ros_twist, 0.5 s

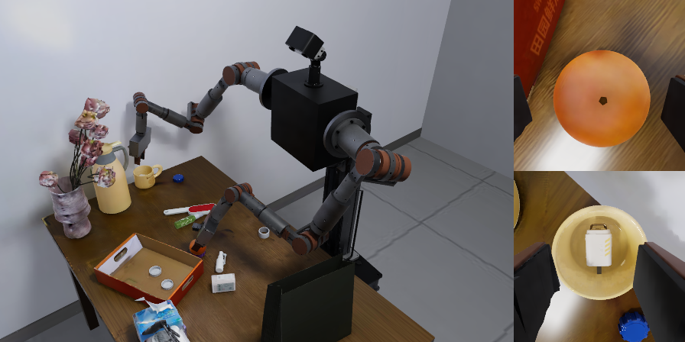R 587 -618 145, 14 -14 -98, -69 -72 0, 41. L 567 -32 75, 36 -33 -87, -69 -73 -1, 72. Base. Head 0 50. Camera 1066 1201 1307, -44 -70 -56, -85 53 0

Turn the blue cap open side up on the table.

right_twist: {linear: {x: 0.000, y: 0.000, z: 0.000}, angular: {x: 0.00, y: 0.00, z: 0.00}}
right_gripper: {position: 0.041}
left_twist: {linear: {x: 0.003, y: -0.010, z: 0.116}, angular: {x: -0.03, y: -0.01, z: 0.00}}
left_gripper: {position: 0.072}
cmd_vel: {linear: {x: 0.000, y: 0.000}, angular: {z: 0.000}}
head: {pan: 0.00, tilt: 0.00}
